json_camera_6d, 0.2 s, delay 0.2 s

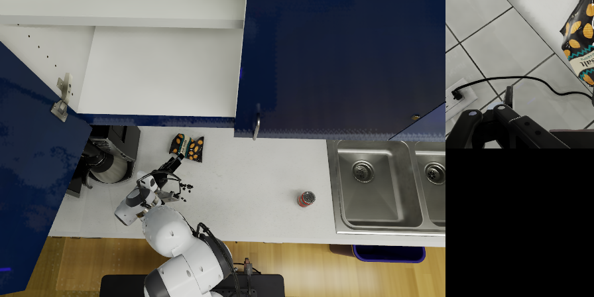R -192 37 1237, 51 -64 57, -59 22 78, 77. Camera 1327, 0 -34 -94
{"arm": {"position": [-0.192, 0.037, 1.237], "rotation": [0.625, 0.735, 0.263, -0.589, 0.223, 0.777], "gripper": 0.077}}

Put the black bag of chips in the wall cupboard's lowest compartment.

{"arm": {"position": [-0.228, 0.035, 1.282], "rotation": [0.625, 0.770, 0.126, -0.592, 0.362, 0.720], "gripper": 0.082}}
